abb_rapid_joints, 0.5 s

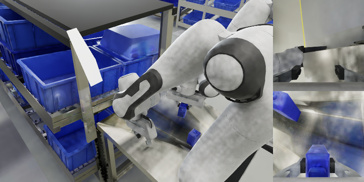R joints 33 5 4 -156 -1 160 -29, 321 -58 93, 0 0 -100, 93 36 0, 40. L joints 7 -14 -9 -160 1 121 -37, 279 300 155, -42 8 -90, 89 -16 -43, 72. Camera -106 695 843, 58 -54 -61, -68 -73 0
T_ROB_R: MoveAbsJ [32.6,4.8,4.2,-155.7,-0.7,160.4,-28.5], vmax, fine, tool0;
T_ROB_R: g_MoveTo 40.5;
T_ROB_L: MoveAbsJ [7.3,-14.2,-9.4,-159.7,1.4,120.5,-37.4], vmax, fine, tool0;
T_ROB_L: g_MoveTo 71.9;

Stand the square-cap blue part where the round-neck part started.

T_ROB_R: MoveAbsJ [41.8,8.3,6.6,-150.7,-2.7,158.8,0.9], vmax, fine, tool0;
T_ROB_R: g_MoveTo 0.0;
T_ROB_L: g_MoveTo 72.1;
